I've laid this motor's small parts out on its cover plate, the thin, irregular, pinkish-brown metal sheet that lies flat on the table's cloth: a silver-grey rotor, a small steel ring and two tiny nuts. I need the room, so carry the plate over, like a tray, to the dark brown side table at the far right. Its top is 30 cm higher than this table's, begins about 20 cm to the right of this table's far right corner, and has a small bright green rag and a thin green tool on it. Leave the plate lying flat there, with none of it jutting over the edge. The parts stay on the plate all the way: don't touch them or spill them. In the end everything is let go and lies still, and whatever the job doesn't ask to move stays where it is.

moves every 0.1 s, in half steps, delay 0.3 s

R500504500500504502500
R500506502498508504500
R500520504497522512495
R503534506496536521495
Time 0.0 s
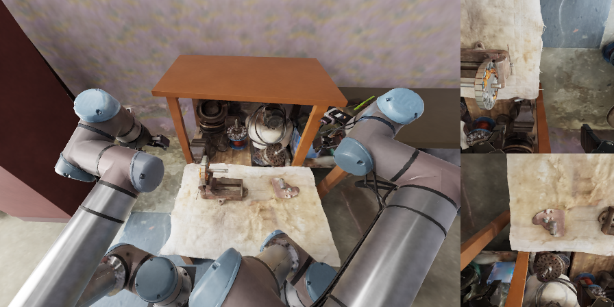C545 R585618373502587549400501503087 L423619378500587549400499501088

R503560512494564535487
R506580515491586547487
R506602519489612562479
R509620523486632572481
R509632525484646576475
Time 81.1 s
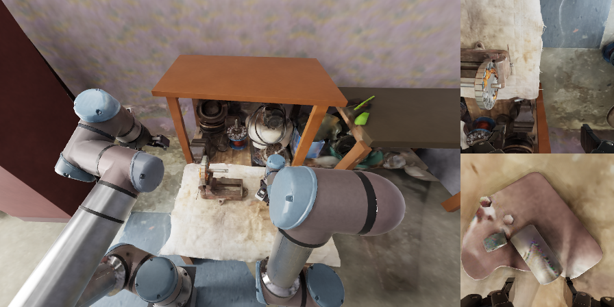C545 R543722382498600500530501405060 L423619378500587549400499501087

R506500499
R506500499
R506500499
R506500499
R506500499
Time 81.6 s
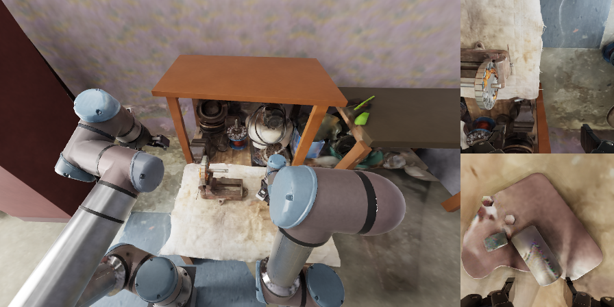C545 R544722382498600500530500405060 L423619378500587549400499501087

R506500499
R506500499
R506500499
R506500499
R504500500
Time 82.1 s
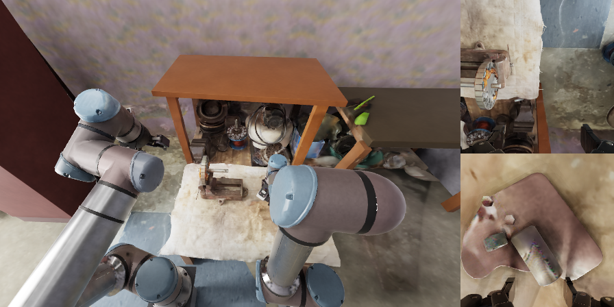C545 R545722382498600500530500405060 L423619378500587549400499501087

hold
hold
hold
hold
R498500498
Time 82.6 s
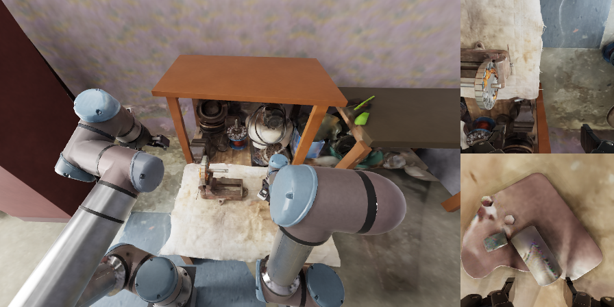C545 R545722382498600500530500405060 L423619378500587549400499501087

R498498498
R494496499
R490494499
R489494505500500500509
R489496511502500500509
R490498515502498500517
R490500519500498500517
R490502521500498500519
R490502521500498500515
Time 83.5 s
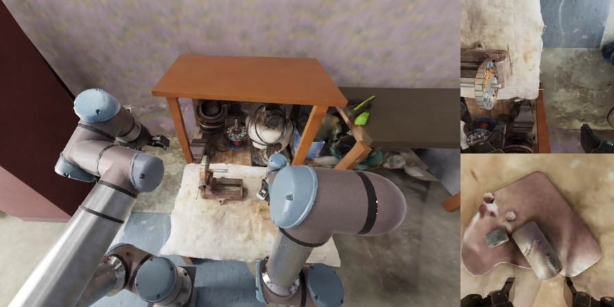C545 R544722382498600500530500405065 L423619378500587549400499501087

R492504519500498500514
R494508515500500500510
R495508511500500500507
R497510508
R496508504
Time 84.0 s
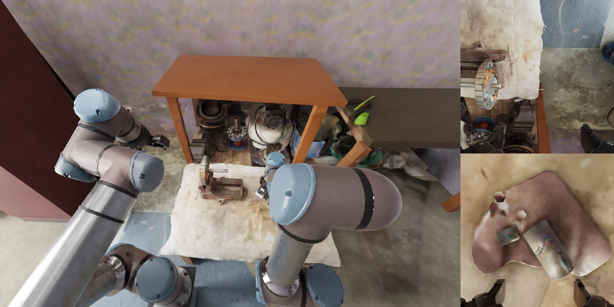C545 R543722385498600500531500405084 L423619378500587549400499501087

R498504504
R498502502
hold
R498502502
R498504502
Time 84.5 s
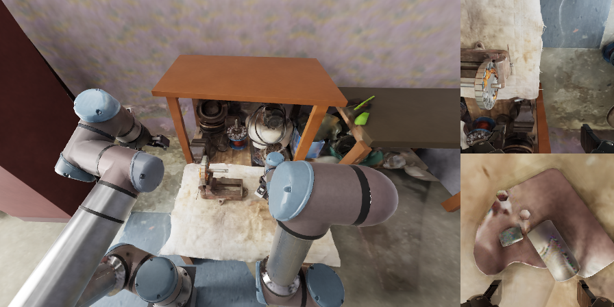C545 R543723386498600500531500405087 L423619378500587549400499501087

R498506502
R498506502
R500506500
R500504500
R500504500
R500504498
R500504498
R500504498
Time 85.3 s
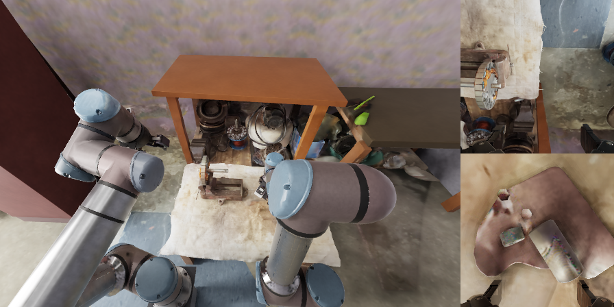C545 R543724386498600500531500405087 L423619378500587549400499501087

R500504498
R500504498
hold
hold
R500502500
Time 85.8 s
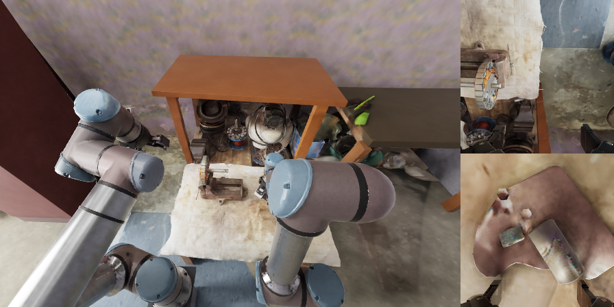C545 R543725386498600500531500405087 L423619378500587549400499501087

R500500500
hold
R500498500
R500496500
R500494498
R500492498
R500490500
R500490502
R500494504
R502498504
R503500506
R502500504
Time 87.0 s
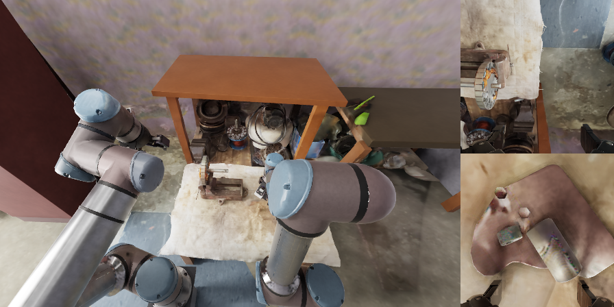C545 R543724385498600499531500405088 L423619378500587549400499501087

R502500504
hold
hold
hold
hold
R500502502
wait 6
R502500500
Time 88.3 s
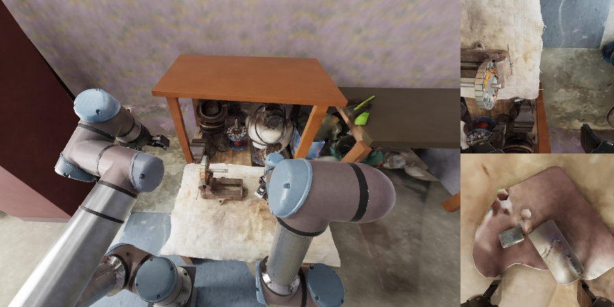C545 R543725386498600500531500405088 L423619378500587549400499501087

R504500500
R506500499
R508500501
R508500499
R508500501
R508500501
R508500501
R508500501
R508500499
R508500499
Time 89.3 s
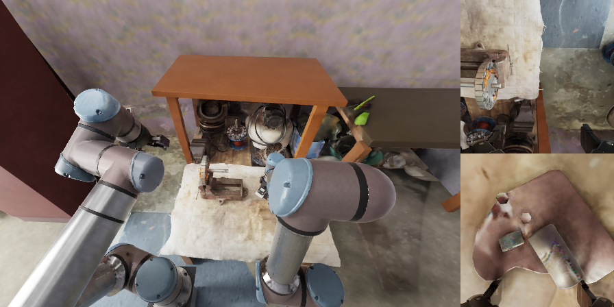C545 R544725386498600500531500405088 L423619378500587549400499501087

R508500499
R508500499
R508500501
R508500499
R508500499
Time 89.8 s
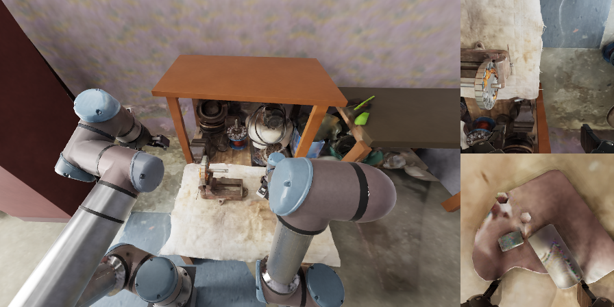C545 R545725387498600500531500405088 L423619378500587549400499501087

R508500499
R508500501
R508500501
R508500499
R508500499
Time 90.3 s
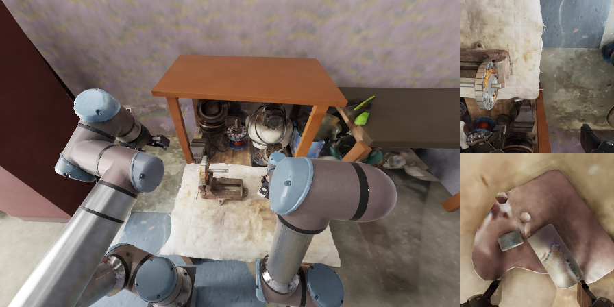C545 R546725387498600500531500405088 L423619378500587549400499501087

R508500499
R508500501
R508500501
R508500501
R508500499
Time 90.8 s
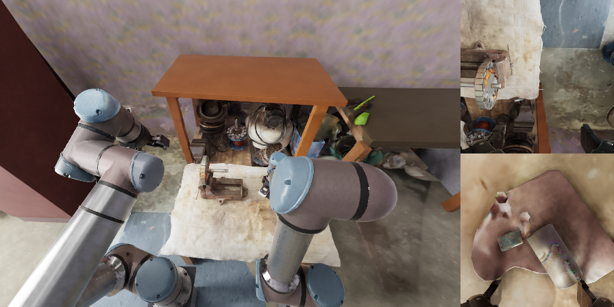C545 R547725387498600500531500405088 L423619378500587549400499501087

R508500499
R508500501
R508500501
R508500499
R508500499
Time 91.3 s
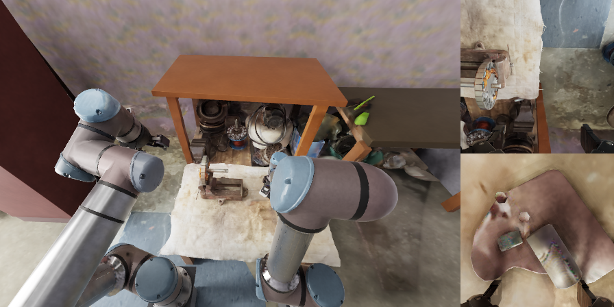C545 R548725387498600500531500405088 L423619378500587549400499501087

R508500499
R508500499
R508500501
R508500499
R508500499
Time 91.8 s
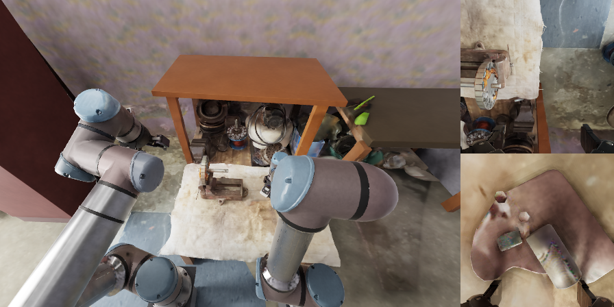C545 R550725387498600500531500405088 L423619378500587549400499501087

R508500499
R508500499
R508500499
R508500499
R506500499
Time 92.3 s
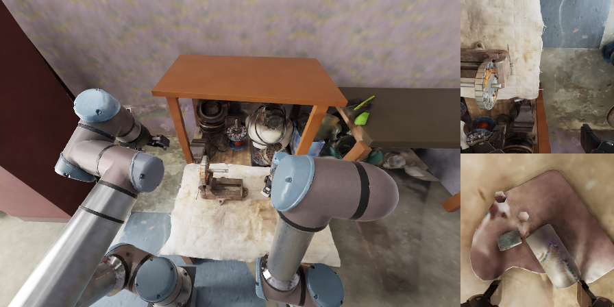C545 R551725388498600500531500405088 L423619378500587549400499501087

R504500500
hold
hold
hold
R500500496500498500500
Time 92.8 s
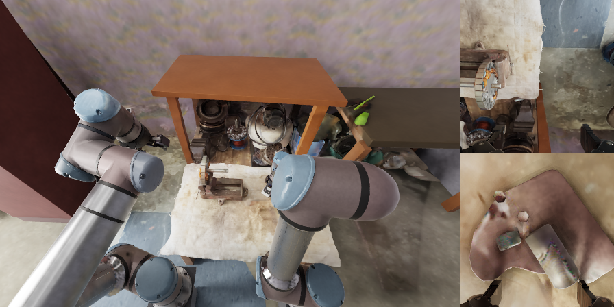C545 R552725388498600500531500405088 L423619378500587549400499501087

R495498489500494500500
R494498487500492498500
R494498487502492498500
R495498491
R495500494
R496500498
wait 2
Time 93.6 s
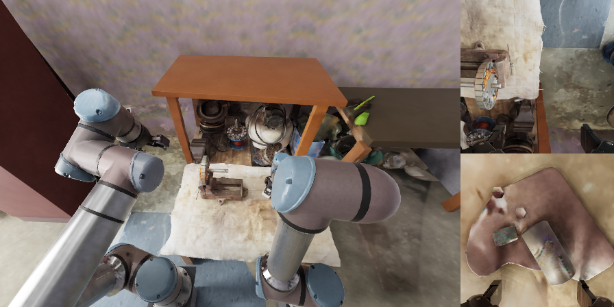C545 R551725386499600500534500406088 L423619378500587549400499501087

hold
hold
hold
R500498500
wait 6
R502500502500498500500
R504500502500496500500
R506500501500492500500
R506500501500490500500
R506500501500490500500
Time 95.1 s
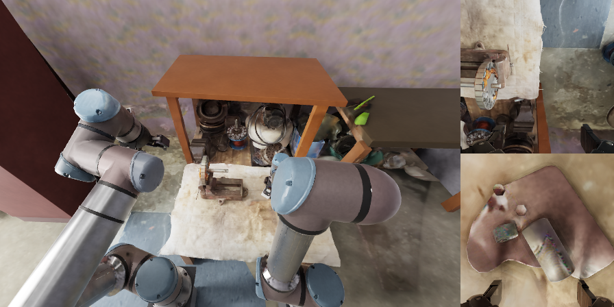C545 R551724386499600500535501406088 L423619378500587549400499501087

R506500501500488500500
R506500501500488500500
R508502499500488500500
R508502499500488500500
R508502499500490500500
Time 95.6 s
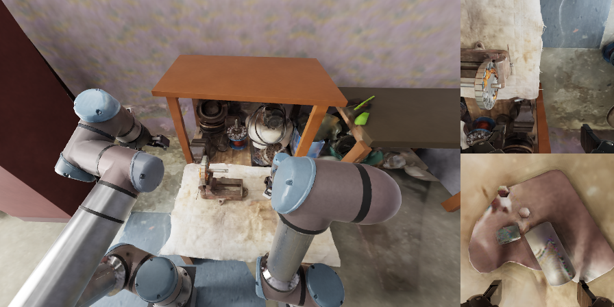C545 R552724386499600500540501408088 L423619378500587549400499501087

R508502499500490500500
R508502499500490500500
R500500500500500500500
R500500500500500500500
hold
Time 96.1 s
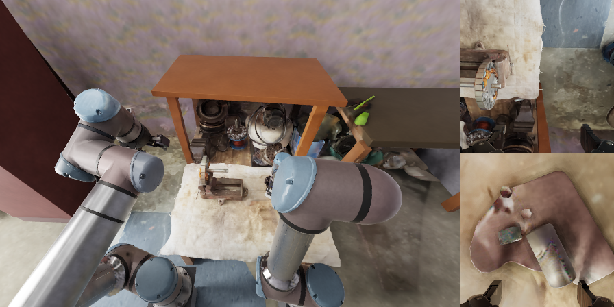C545 R553724386499600501545501411088 L423619378500587549400499501087

hold
hold
R496498498
R492498497500506500500
R490498497500512500500
